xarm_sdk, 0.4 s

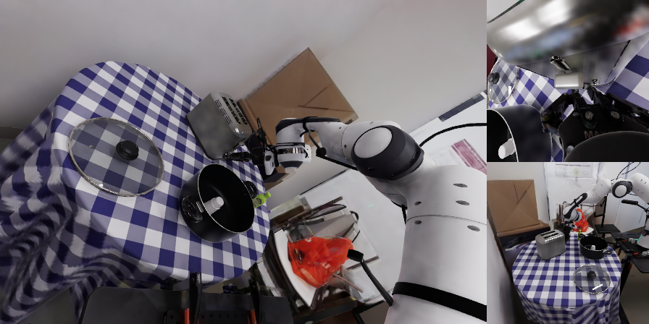R 703 -108 43, 23 54 -81, 52 -77 -36, 28. Camera 69 424 512, 64 -62 -45, -14 -67 73
arm.set_servo_cartesian([702.8, -107.7, 43.0, -155.9, -27.3, 22.5])
arm.set_gripper_position(274)

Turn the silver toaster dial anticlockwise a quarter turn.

arm.set_servo_cartesian([705.0, -106.8, 45.1, -168.5, -30.0, 28.1])
arm.set_gripper_position(0)
